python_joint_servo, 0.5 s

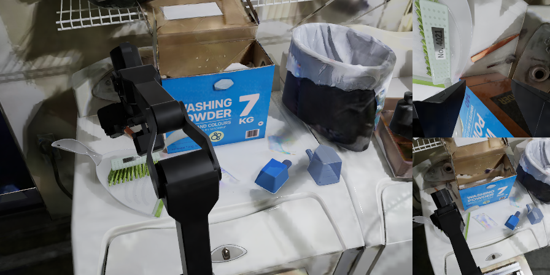R joints 10 100 84 -39 4 -92, 451 67 143, 58 3 -81, 80 18 58, 57. Camera -249 49 681, 74 -15 -65, -20 -98 0
arm.servo_j([0.180, 1.738, 1.466, -0.678, 0.077, -1.608])
arm.gripper.move(0.057)

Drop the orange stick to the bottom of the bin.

arm.servo_j([0.225, 2.194, 1.920, -0.588, -0.123, -0.878])
arm.gripper.move(0.051)
